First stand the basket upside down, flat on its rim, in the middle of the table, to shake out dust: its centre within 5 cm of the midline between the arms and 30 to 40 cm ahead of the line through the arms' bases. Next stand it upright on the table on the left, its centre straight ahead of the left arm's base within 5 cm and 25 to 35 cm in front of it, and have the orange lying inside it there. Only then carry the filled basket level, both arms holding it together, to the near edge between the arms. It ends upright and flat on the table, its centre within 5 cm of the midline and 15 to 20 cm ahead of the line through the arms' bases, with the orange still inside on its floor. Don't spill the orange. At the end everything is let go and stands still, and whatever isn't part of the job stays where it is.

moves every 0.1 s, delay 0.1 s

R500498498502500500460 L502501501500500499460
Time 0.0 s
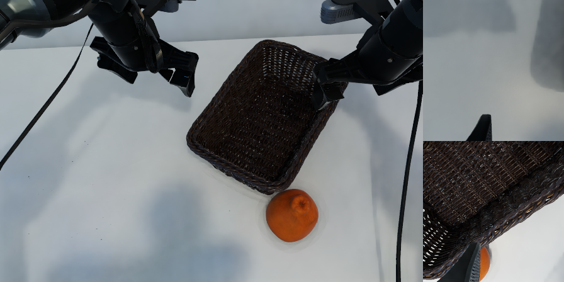C560 R544611331485598514595510531100 L475613342517598513592489463100

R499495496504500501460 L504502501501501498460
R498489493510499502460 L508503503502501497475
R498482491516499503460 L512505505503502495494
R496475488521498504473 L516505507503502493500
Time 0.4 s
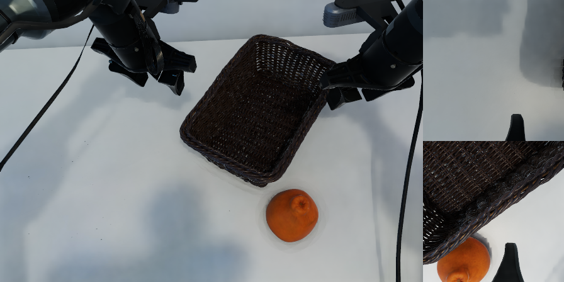C560 R544609329483596520594510531036 L475614343519597514592488463061

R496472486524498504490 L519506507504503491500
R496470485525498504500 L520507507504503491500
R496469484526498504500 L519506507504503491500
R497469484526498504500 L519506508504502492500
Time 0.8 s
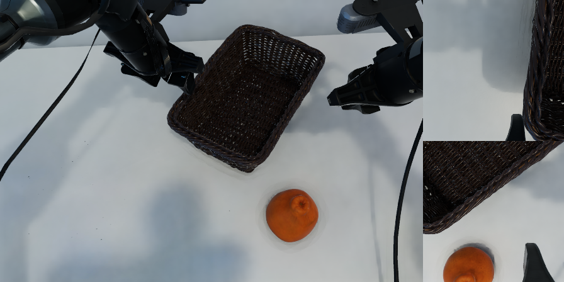C560 R542601323478587543593506535026 L480616345527595517590482459061

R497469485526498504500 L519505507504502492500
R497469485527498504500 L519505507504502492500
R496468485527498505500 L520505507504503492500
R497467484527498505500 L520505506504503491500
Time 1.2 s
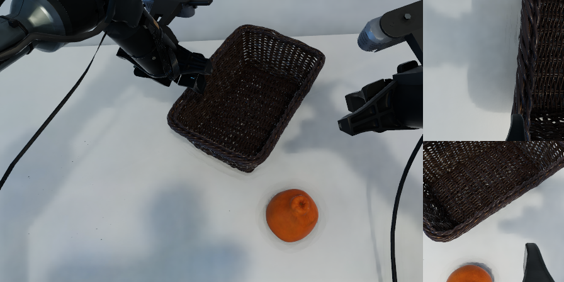C560 R541592317474571565592499539026 L485618347534592520587477457061

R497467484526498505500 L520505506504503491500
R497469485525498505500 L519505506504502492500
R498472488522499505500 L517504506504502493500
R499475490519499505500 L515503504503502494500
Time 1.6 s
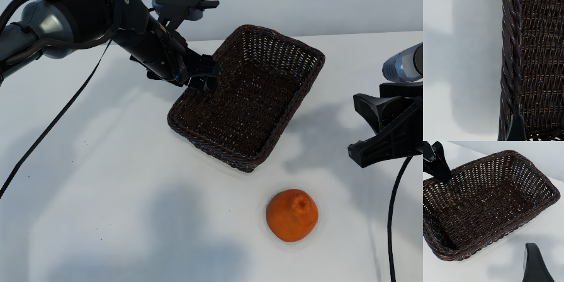C560 R539583312468550580591493541026 L490621349541588522584472454061

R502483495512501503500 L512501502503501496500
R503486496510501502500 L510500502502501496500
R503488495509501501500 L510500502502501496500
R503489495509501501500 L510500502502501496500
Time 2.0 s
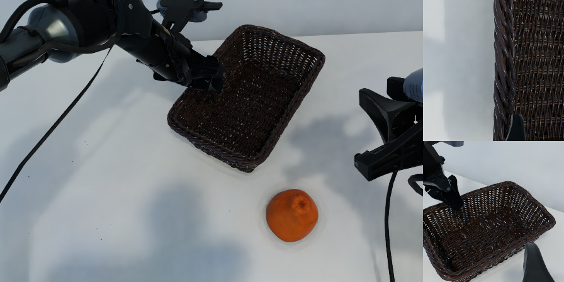C560 R538578309466539586591491541026 L492622349545586523583470452061

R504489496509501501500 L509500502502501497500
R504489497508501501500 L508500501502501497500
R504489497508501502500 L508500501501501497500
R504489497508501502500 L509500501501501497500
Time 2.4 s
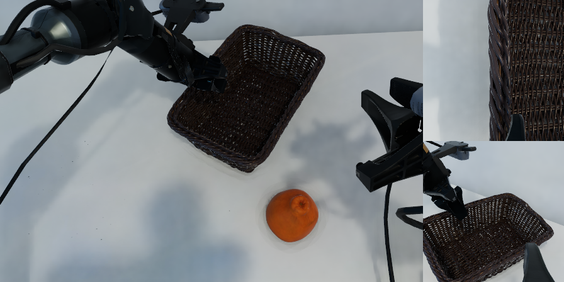C560 R538576307464532588591489541026 L493622350547585523582469451061

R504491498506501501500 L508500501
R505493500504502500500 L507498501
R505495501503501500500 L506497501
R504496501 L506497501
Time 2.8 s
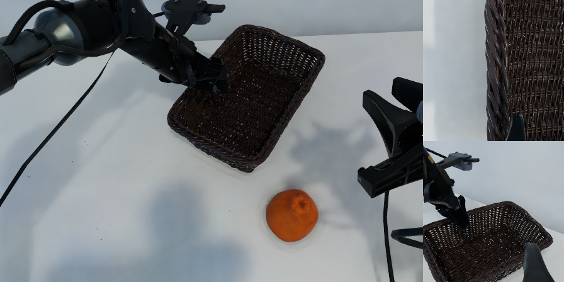C560 R538575307464529589591488540026 L494623350547585523581468451061

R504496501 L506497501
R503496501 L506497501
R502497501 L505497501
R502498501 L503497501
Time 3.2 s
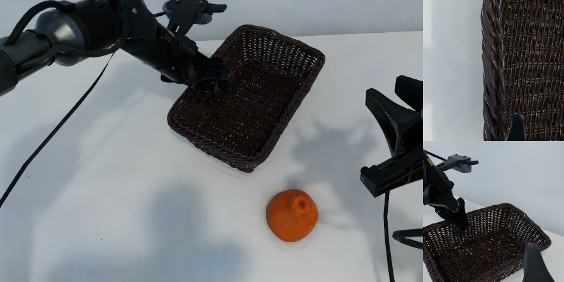C560 R538574307464527589591488540026 L495623350548585523581467451061

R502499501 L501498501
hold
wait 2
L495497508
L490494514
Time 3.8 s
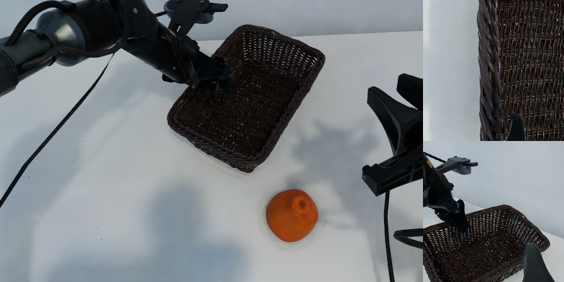C560 R539574307464527589591488540026 L495622351549584524581468450061

L482499524
L475506529
L479508521
L490517516
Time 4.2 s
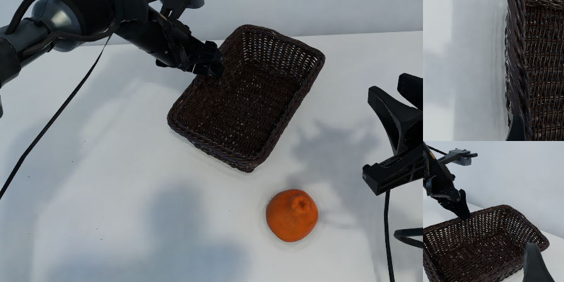C560 R539574307465527590591488540026 L490622360549583526581468451061

L499523512
L502519507
L504519505
L506515506
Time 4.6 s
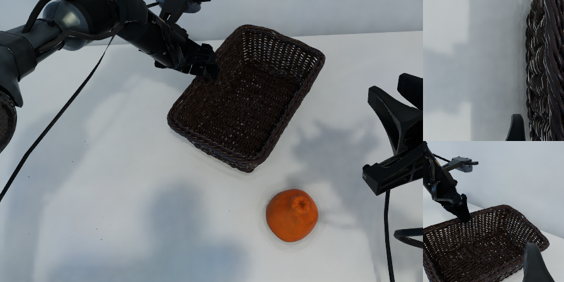C560 R539574307465527590591488540026 L490629363549584523581467451061

L507513507
L508512505
L507510503
L506508502
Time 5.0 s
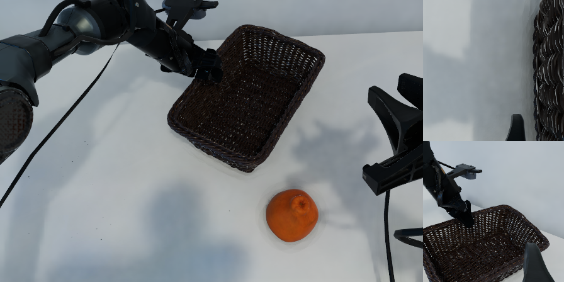C560 R539574307465527590591488540026 L492634365548584523581467451061

L505507502
L505507502
L505507502
L504506502
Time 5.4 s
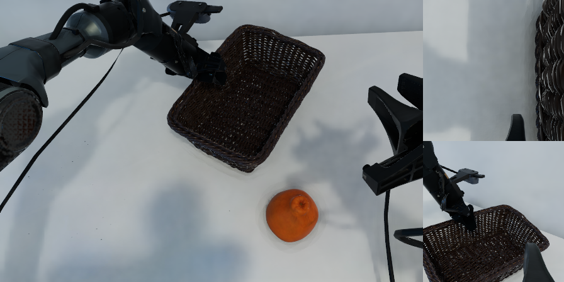C560 R539574307465527590591488540026 L494637365548584523581467451061

L503503501500499500460
L502501500500499500460
L501500500500499500460
L500500500500500500474
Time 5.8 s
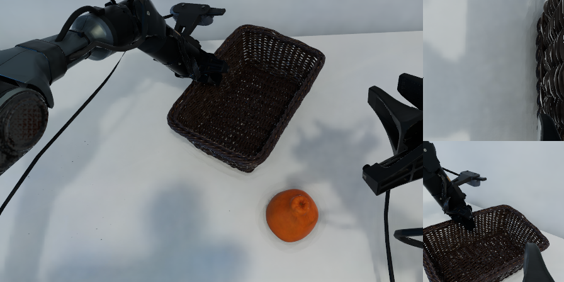C560 R539574307465527590591488540026 L495637366549584524581467451013

L499500500500500500489
L499500500500499500488
L499500499500499500488
hold
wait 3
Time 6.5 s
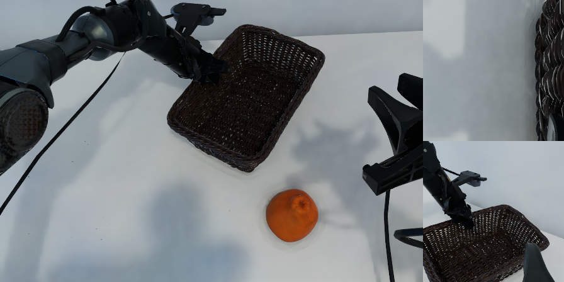C560 R539574307465527590591488540026 L495637366548584524581468451013

hold
hold
hold
L500495499
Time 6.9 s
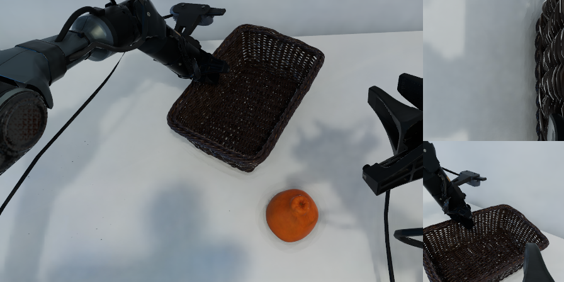C560 R539574307465527590591488540026 L495637366548584525581468451013

L500489499
L500481497496498499490
L500472495494497498490
L500466491489493495490
L500462490487491493490
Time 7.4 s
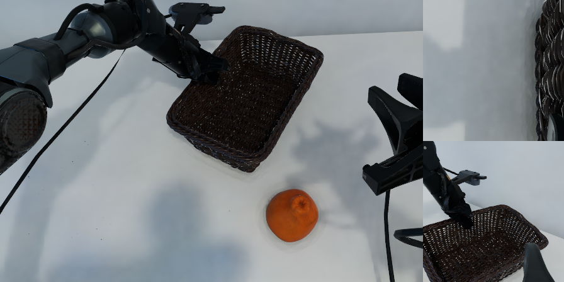C560 R539574307465527590591488540026 L494635363548586519582464456013

L500464490485488492490
L500468488484486491490
L501473486482485491490
L502475485482485490490
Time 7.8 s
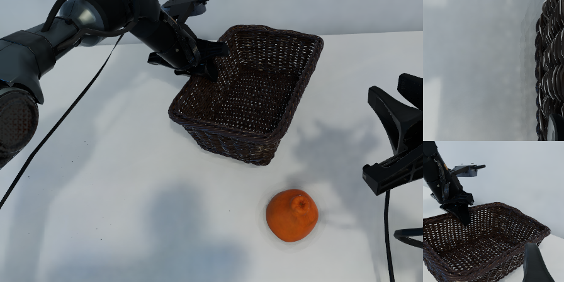C560 R539574307465527590591488540026 L494629359550586511585453476013

L503477484481486490490
L504477483481486490490
L505478480481486490490
L505479479481486490490
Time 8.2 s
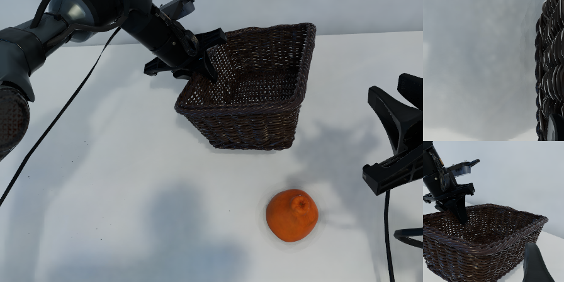C560 R539574307465527590591488540026 L494626355556583504583444501013

L506480478481486490490
L506481478481487489490
L507481478481487489490
L508481478480487489490
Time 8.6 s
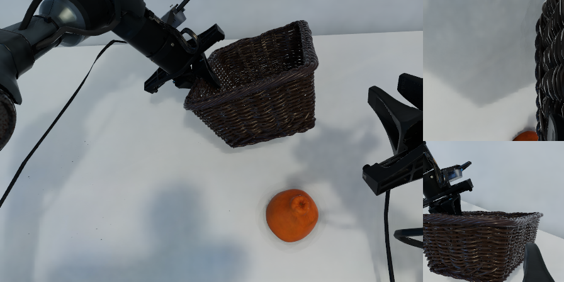C560 R539574307465527590591488540026 L496624348562578496576441527013

L509481478481487489490
L509481478481487490490
L510480478481487489490
L511479478481487489490
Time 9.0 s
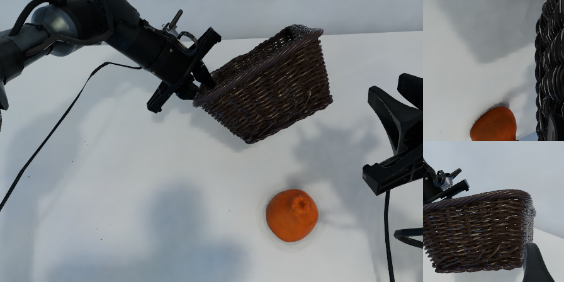C560 R539574307465527590591488540026 L498622341569572491565444551013

L511477479482487489490
L512475480482487489490
L513472480483487489490
L514469480483487489490
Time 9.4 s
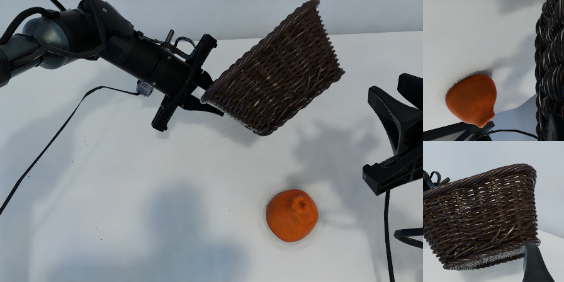C560 R539574307465527590591488540026 L500619334576564488550453572013

L516467480483488489490
L516465480483488489490
L516463480482488489490
L516462480482488489490
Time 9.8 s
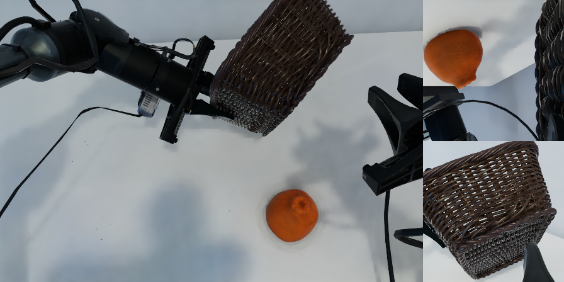C560 R539574307465527590591488540026 L504612328583555489534467588013

L517461481483488489490
L517461481483488488490
L517460482483488488490
L516459483483488488490
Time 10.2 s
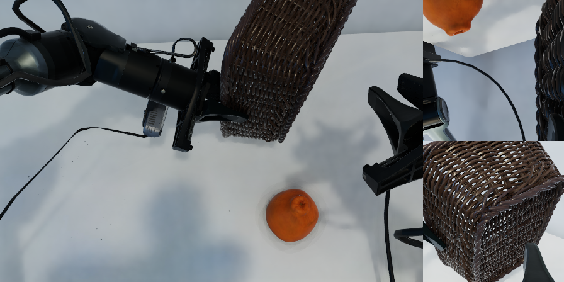C560 R539574307465527590591488540026 L508604322588546492517484597013

L516458484483488489490
L516457484483488489490
L516457484483488489490
L516457484483488488490
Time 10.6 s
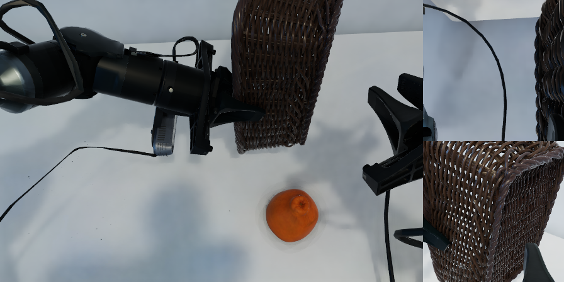C560 R539574307465527590591488540026 L512595318592538499499505600013

L515459486485489489490
L513461488487490490490
L510467491491493491490
L507472493494496493490
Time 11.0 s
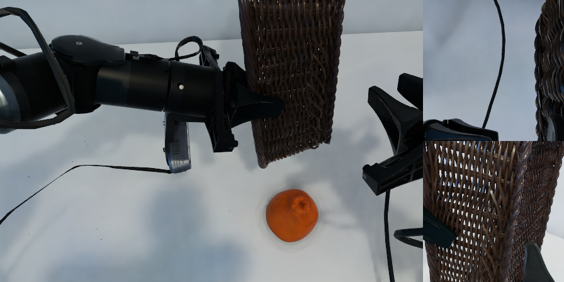C560 R539574307465527590591488540026 L516587314594532506486522597013

L505478495498499494490
L503482496500501495490
L503483496502502496490
L503484496502502496490
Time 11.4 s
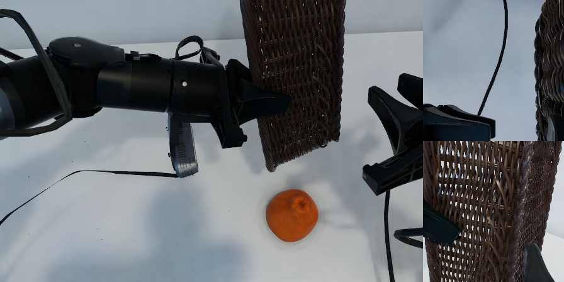C560 R539574307465527590591488540026 L517586314595531508483526595013

L502484496503502496490
L502484496503502496490
L502485496503502496490
L502488497503502497490
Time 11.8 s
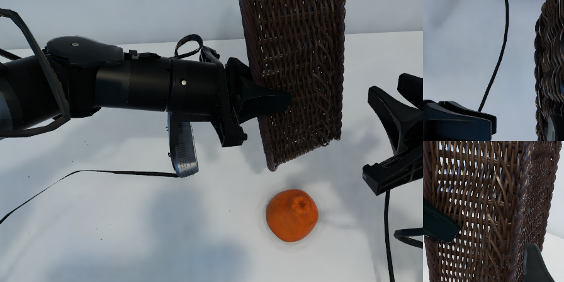C560 R539574307465527590591488540026 L517584314595530508483526595013

L502492498502502498490
L502495498
L501497499
hold
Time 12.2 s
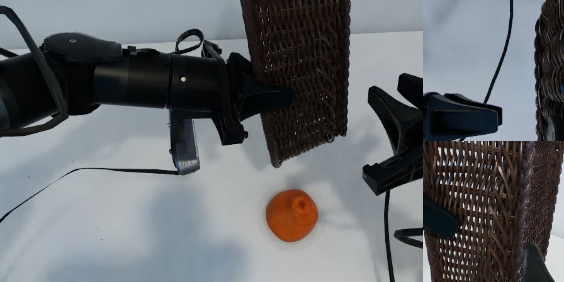C560 R539574307465527590591488540026 L518582313596528507486525596013

hold
hold
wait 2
R501505501
R502510503
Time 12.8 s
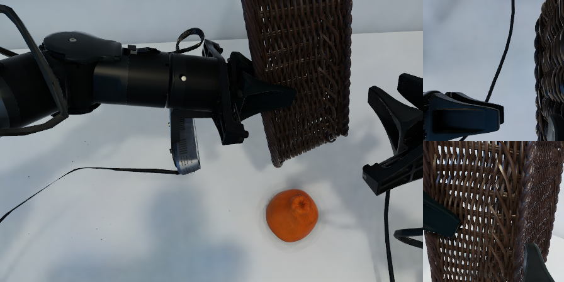C560 R539574307465527590591487539026 L518582313596528507486525596013

R497513510
R490512514
R488508511
R486507510
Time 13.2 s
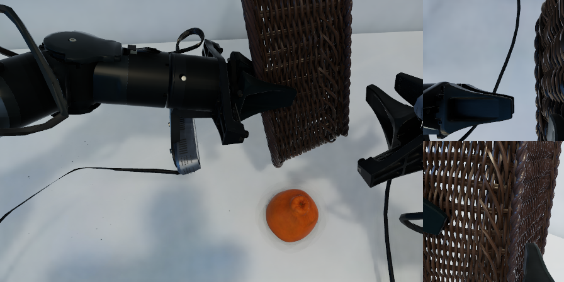C560 R539578311466526590592487538026 L518582313596528507486525596013

R488506510
R488506510
R488505509
R490504507
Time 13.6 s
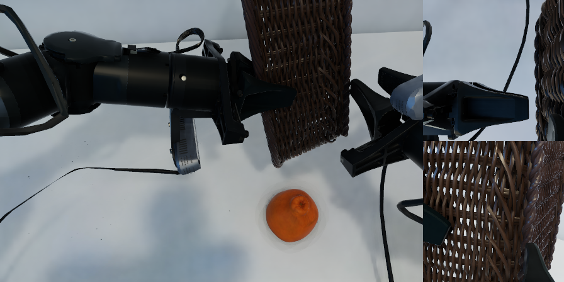C560 R536579314466526590591487539026 L518582313596528507486525596013

R491504507
R491503507
R491503508
R492503506 L501501498
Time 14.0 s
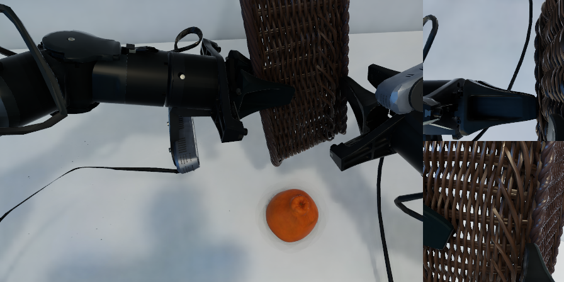C560 R535580316466526590591487539026 L517582314596528509484525595013

R493502504500500501474 L502500496
R494501502499499501474 L502500495
R498501503500501501489 L502500494
R503500504 L502500493
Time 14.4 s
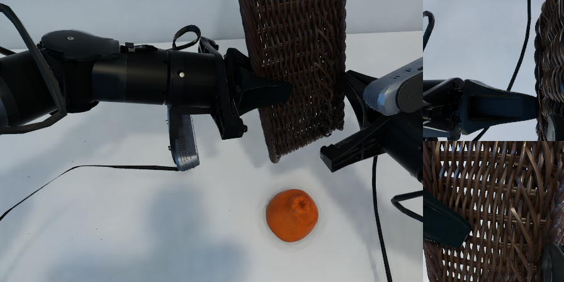C560 R532580316462526589590488542000 L517582315595528510483525595013

R503500504 L502500494
R503501504 L502500494
R503501503 L502500494
R503500503 L502500494
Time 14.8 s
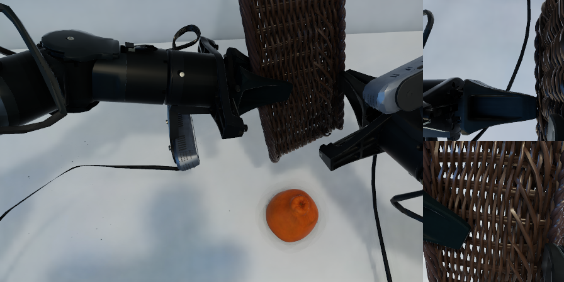C560 R532581316463526589590488541000 L517582316595528510482525595013

R502500502 L502499493
R502500502 L502499493
R503500502 L502499493
R503499502 L502499493
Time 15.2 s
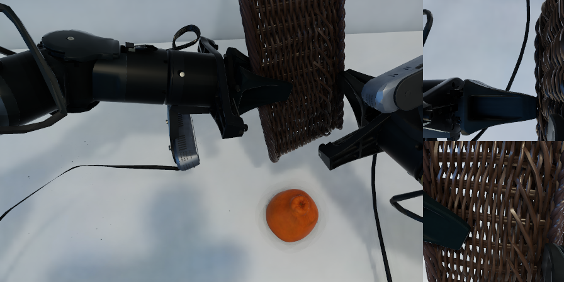C560 R532581316463526589590488541000 L517582316595528510482525595013

R503499502 L502499493
R503500502 L502499494
R502500502500501499526 L502499494
R502499501500501499526 L502499494
R500499500500500499517 L502499494
R495500498 L502499494
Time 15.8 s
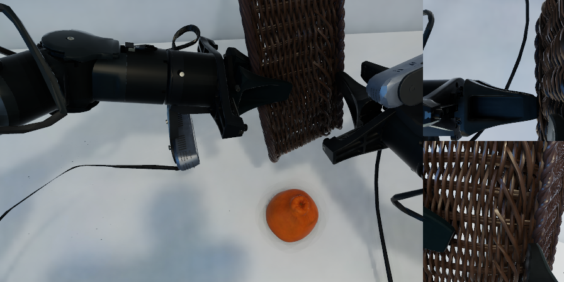C560 R534580318467526591592487537025 L517582316595528510482525595013

R494500497499497500500 L502499494
R494500497499497501500 L502499494
R494501497499497501500 L502499494
R498499491499497501500 L502499494
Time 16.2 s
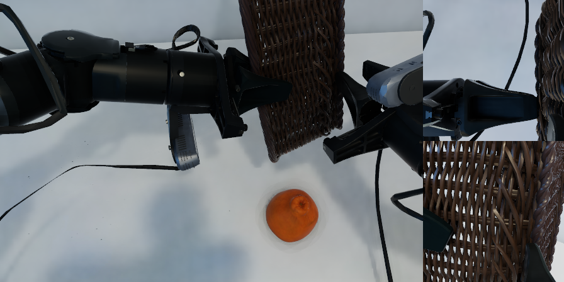C560 R534580318467526591592487537025 L517582316595528510482525595013

R502496486499497501500 L502499494
R507495481 L502499494
R509495479 L501500497
R510495481
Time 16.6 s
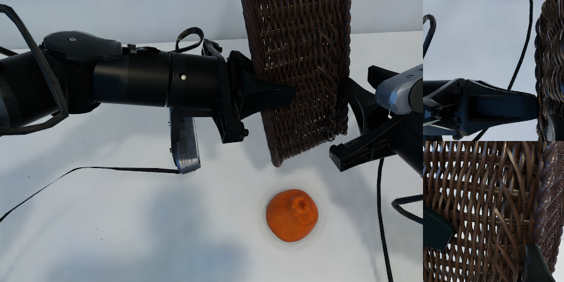C560 R536579314466527590591487539025 L518581312596527505487525596013

R510496484 L497502506
R508496487 L496503511500496501490
R508497489 L495504514500494501490
R505497489 L495504513500494501490
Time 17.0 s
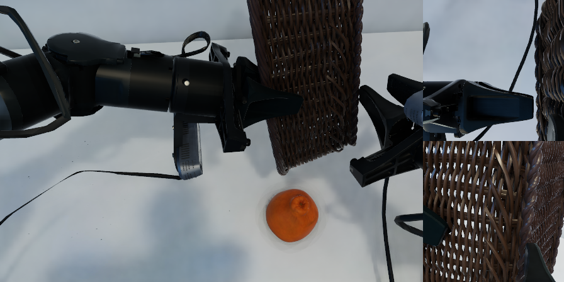C560 R539577310467526591592487537025 L519581310596526502491525596013

R503498489 L495504512499495501490
R503498489 L496502511499496501490
R503498489 L498500508499497500490
R501499492 L500500504
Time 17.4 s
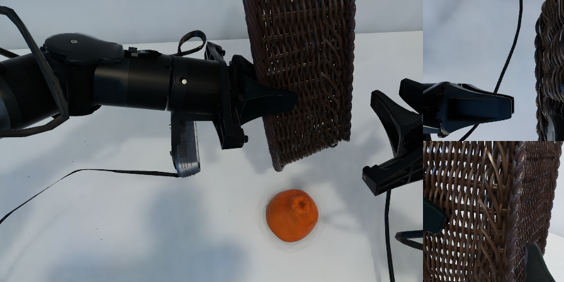C560 R541577307467526591592487537025 L518582312596527506487525596013

R500499495
R498500496500497501500
R497500496500497501500
R498499496500497501500
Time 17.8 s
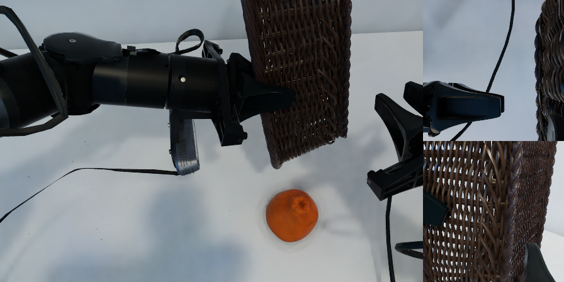C560 R541577307467526591592487537025 L518582313596528507486525596013

R498499496500497501500
R498500497
R498501498
R498501499
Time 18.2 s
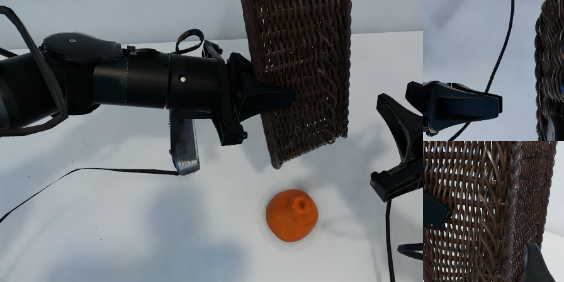C560 R542576306466526590592487538025 L518582313596527507486525596013

R499501499
R498501499
hold
R496498504500497501500
R493495509500494502500
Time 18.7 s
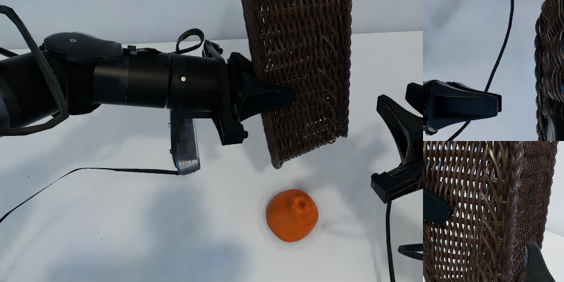C560 R541576306465526590591487539025 L518582313596527507486525596013

R487496515500493502500
R482496517500493502500
R483496513500494502500
R485497512500496501500
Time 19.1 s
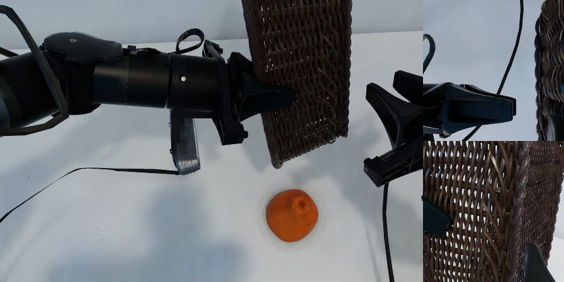C560 R538577311460526588589489544025 L518582313596527507486525596013

R487498512
R488499513
R490498512
R492496510
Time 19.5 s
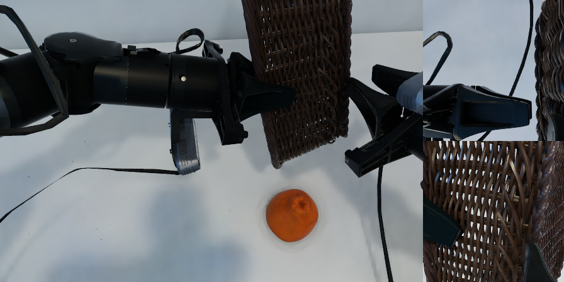C560 R535578314458527587588489546025 L518582313596527507486525596013

R493496509
R493496509
R493497510
R494496509
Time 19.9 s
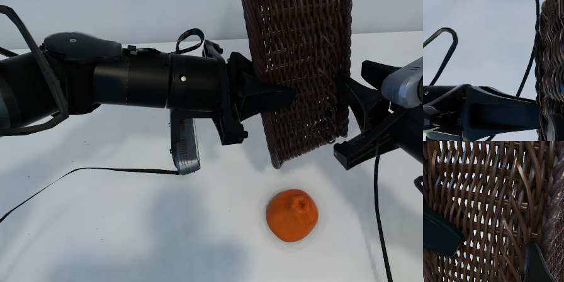C560 R533579316458527587588489546025 L517582314596527507485525596013

R495496506501501501474 L500499498
R496495504501500501474 L501499496
R499495505501501501488 L501499496
R499495505501501501491 L501499496
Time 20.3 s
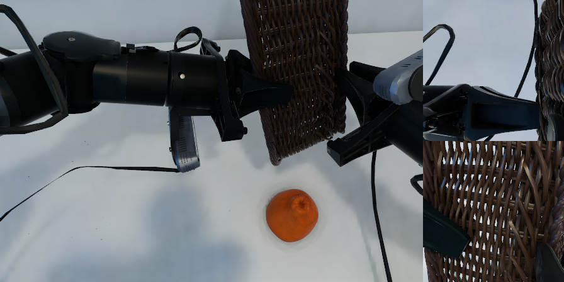C560 R532579317457526586588489547010 L517582314596527508484525595013

R499495504501501501491 L501500495
R499496503501501501491 L501500495
R499496502 L501500495
R500496502 L502500495
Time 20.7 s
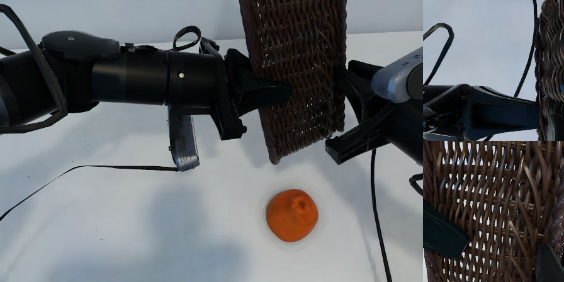C560 R531579317457526586588489547010 L517582315596527509484525595013

R500496501 L502500495
R500497501 L502500495
R500497501 L502500495
R500497500 L502500494
R500497500 L502500494
R500497500 L502500494
R500498501 L502501495
R500499500 L502501495500502501540
R500500499 L502500495500502501540
L492500498500500501538
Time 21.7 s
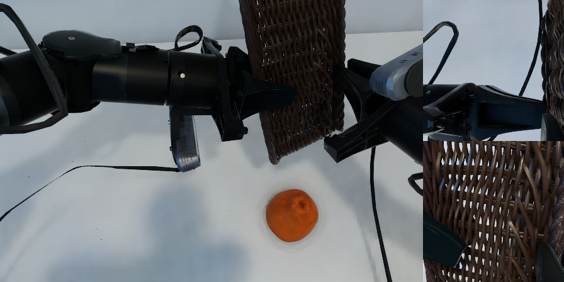C560 R531579318457526587588491546010 L518580312596526505488524596042

L481501506500497501518
R502499499 L468498508499495502505
R502499500 L459495506498494502500
R503499500 L461496505497494503500
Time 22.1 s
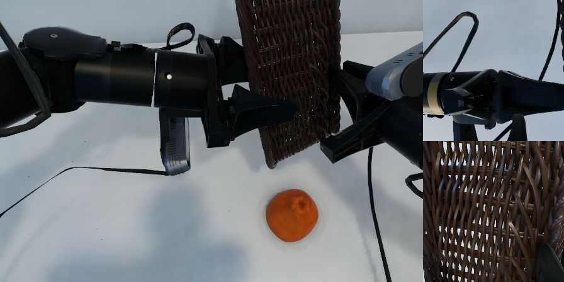C560 R530579317456527586588491548010 L512575310597524504490522597060

R504499501 L465493499496494503500
R504500501 L468489494496494503500
R505500501 L470484489496495502500
R505500502 L473480485496496502505
